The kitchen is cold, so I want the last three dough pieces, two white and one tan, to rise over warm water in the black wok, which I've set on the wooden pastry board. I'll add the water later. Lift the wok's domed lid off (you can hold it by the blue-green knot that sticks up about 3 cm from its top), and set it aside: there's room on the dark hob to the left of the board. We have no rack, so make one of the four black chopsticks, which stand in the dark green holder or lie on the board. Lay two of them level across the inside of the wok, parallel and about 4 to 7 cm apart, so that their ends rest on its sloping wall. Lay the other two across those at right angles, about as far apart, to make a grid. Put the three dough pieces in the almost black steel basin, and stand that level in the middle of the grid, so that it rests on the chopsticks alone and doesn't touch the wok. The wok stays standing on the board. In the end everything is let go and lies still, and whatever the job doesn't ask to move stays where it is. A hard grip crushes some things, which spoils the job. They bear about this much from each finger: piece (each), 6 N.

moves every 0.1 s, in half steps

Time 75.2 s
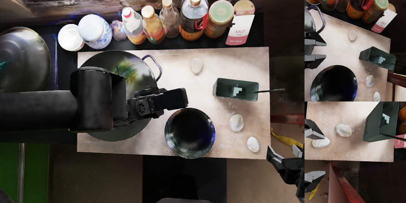C581 R578687220496588546600500509069e602606123 L487665260540589521522513403019e394582235

L561480496506506464500e473544473
L563480494504506464500
L565486495502506466500
L569490497503506468500
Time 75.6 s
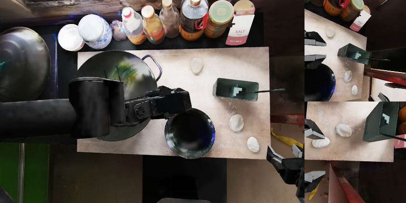C581 R578687220496588546600500509069e602606123 L502661260563575523520512403019e391589231

L547498497502504478500
L549506497502504484500
L562508502502504482500
L572508499502504480500e533556513
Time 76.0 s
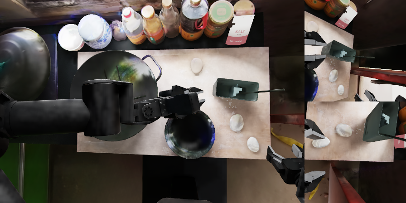C581 R578687220496588546600500509069e602606123 L514660260573564523519512403019e394595233

L542508498499502488500e519542506
L547510495499502490500
L562510504501502486500
L574512500502504484500
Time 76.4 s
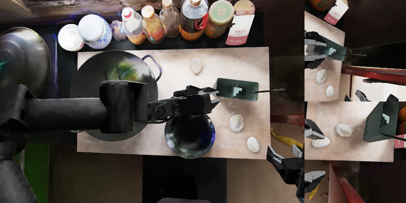C581 R578687220496588546600500509069e602606123 L525662260580556522519511402019e400603235

L544512501501502492500
L546510499501502492500e530538503
L562510506503502486500e540550502
L575514498500504484500
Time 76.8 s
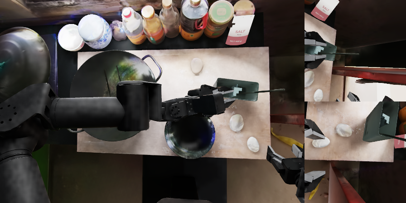C581 R578687220496588546600500509069e602606123 L536664261584549521518511402019e408611237

L545512497499502492500
L546510501501502492500
L554510508503502490500
L556514502501502490500
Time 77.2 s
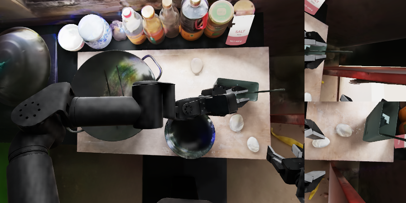C581 R578687220496588546600500509069e602606123 L547666262588543521518511402019e416617238

L546512501501502492500e537534494
L528508501
L522508502
L522508504
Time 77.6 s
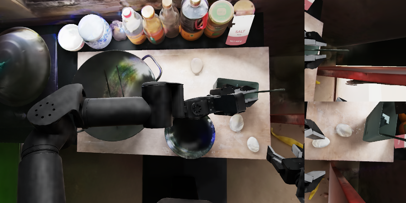C581 R578687220496588546600500509069e602606123 L553668262589540520518511402019e421621238

L520508504
L516506504
L514506503
L514504503
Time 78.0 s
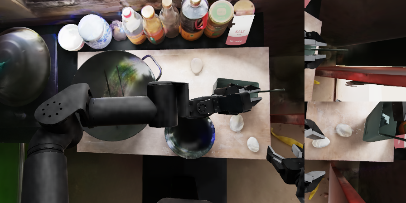C581 R578687220496588546600500509069e602606123 L556669263589541520517511402019e425622238

L512504503
L512502503
L510502503
L506500503
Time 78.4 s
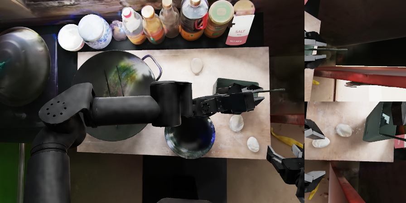C581 R578687220496588546600500509069e602606123 L557670263589541520517511402019e426623238

L504500500e501508494
Le501508494
hold
hold
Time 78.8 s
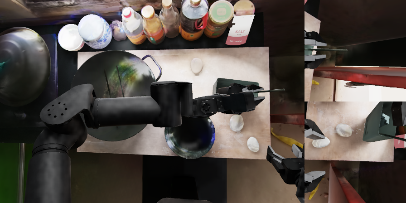C581 R578687220496588546600500509069e602606123 L558670263589540520517511402019e427624238

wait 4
L516508506
L529514509
L532512505
L526508505
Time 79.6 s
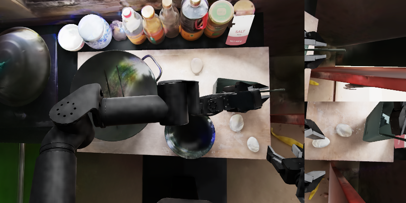C581 R578687220496588546600500509069e602606123 L563672264589541520517511402019e432625238

L520508504
L516506504e515514491
L514506503e513514491
L512506503
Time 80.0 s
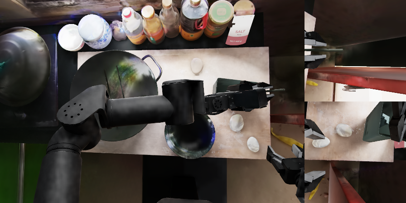C581 R578687220496588546600500509069e602606123 L566673265589541520517511402019e435627237

L510506503
L512504501
L512504501
L508502501500500498480
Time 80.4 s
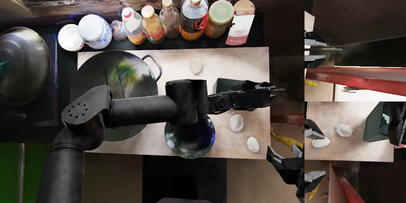C581 R578687220496588546600500509069e602606123 L568674266589541520517511402015e438628237

L502500500500500498480
L500502500498500500490
hold
hold
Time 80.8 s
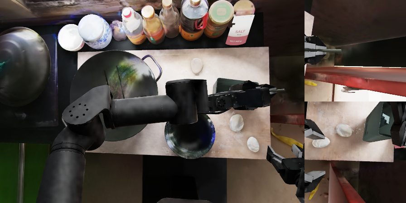C581 R578687220496588546600500509069e602606123 L568674266589540520517511402005e438628237

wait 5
L504476498
L512450499
L522412500
L528388501
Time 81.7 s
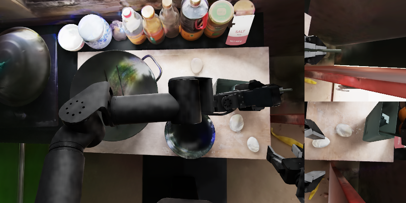C581 R578687220496588546600500509069e602606123 L571664265589542520518509402005e439624239

L534376500504502496496e518474520
L532378501504500496496e524476517
L514380499502500498496
L496382498502500502496
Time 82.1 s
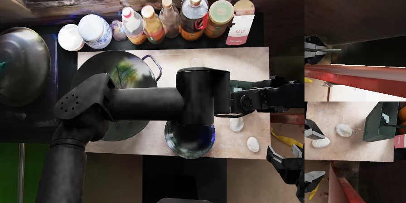C581 R578687220496588546600500509069e602606123 L574642264588543519517508402005e441618243

L465418504504498504496
L441456504504500504496
L427482509501498508496
L455486509501498506496
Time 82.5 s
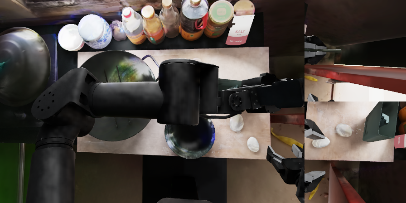C581 R578687220496588546600500509069e602606123 L564634264586547520517509402005e433613245

L455490507503498506496
L437498504501498510496e456496493
L425500508501496512496e449494491
L455498503499498506496
